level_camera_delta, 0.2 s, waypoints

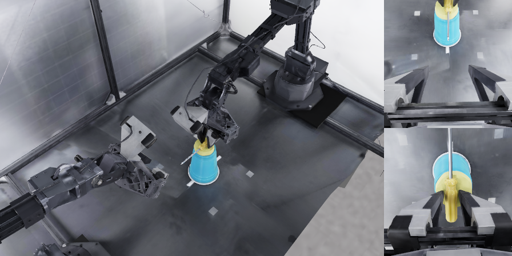R 40 765 606, -11 99 -12, -71 1 71, 21. L -84 703 480, 49 70 52, 73 0 -69, 56. Camera 912, 0 76 65, 100 0 0

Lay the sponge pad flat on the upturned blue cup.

R500499500500500500513 L500500500500500500501
